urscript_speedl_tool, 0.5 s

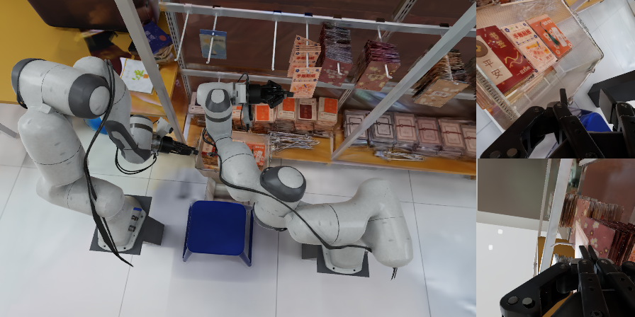R 209 855 601, 100 1 2, -2 17 98, 3. L -183 1129 482, 84 55 2, 44 -66 -61, 41. Camera 1583, 1 93 37, 100 -1 0

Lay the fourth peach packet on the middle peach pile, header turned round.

speedl(in_tool([-0.031, -0.106, -0.014, 0.01, 0.02, -0.21]), a=5) # right
rq_move(255) # right
speedl(in_tool([0.000, 0.000, 0.000, 0.00, 0.00, 0.00]), a=5) # left
rq_move(139) # left
